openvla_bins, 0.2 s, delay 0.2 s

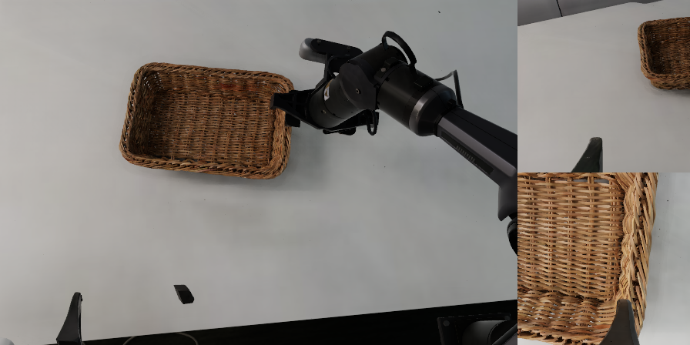R 83 -83 752, -23 14 96, 97 15 21, 59. L -266 150 529, -1 -69 72, 99 10 11, 99. Camera 834, 0 -27 -96

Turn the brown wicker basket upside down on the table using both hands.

125 129 135 127 129 129 150 128 128 128 128 128 128 255
